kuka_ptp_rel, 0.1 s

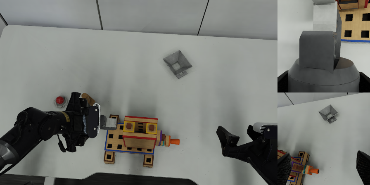R joints -4 43 -41 32 47 -19, 233 -236 289, 74 34 -58, 18 -93 -32, 83. L joints -24 75 -46 -9 41 74, 262 162 163, 33 -27 -90, -94 -2 -34, 80. Camera 28 -14 943, 40 4 -92, 9 -100 0

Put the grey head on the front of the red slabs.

R: GRIP(82.7)
L: PTP_REL {A1 -0.48, A2 0.33, A3 0.14, A4 0.14, A5 -0.07, A6 -0.72}
L: GRIP(39.2)
